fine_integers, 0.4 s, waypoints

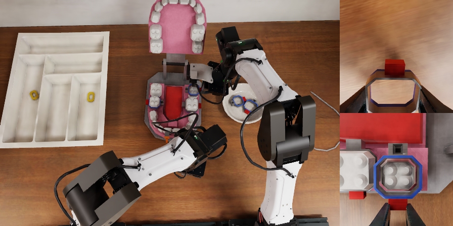R 433 -103 81, 2 37 -93, 100 -8 -1, 16. L 191 -33 40, 1 -1 -100, -26 -97 1, 47. Camera 32 30 906, 36 -2 -93, -3 -100 1
43341,-10348,8126,-20974,-19377,-3887,1559,19084,-3333,3980,31065,-4104,130,4710

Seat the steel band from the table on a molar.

43340,-10348,8127,-20952,-19388,-3893,16,19173,-3367,1371,31152,-3887,419,3593
